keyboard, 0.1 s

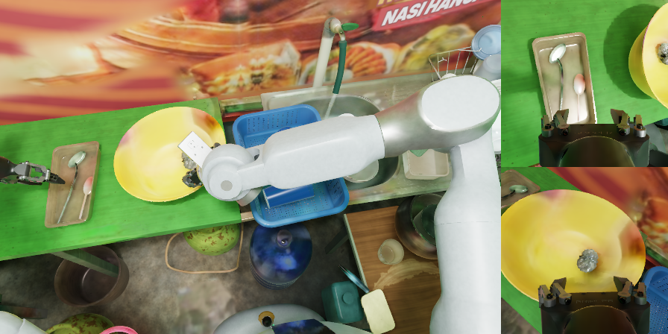R -129 765 378, -31 82 48, 66 -17 73, 77. L -487 757 322, 27 95 16, 96 -26 -6, 69. Camera 1034, 0 90 43, 100 0 0

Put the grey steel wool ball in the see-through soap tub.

R> a4 f12 w5 x5
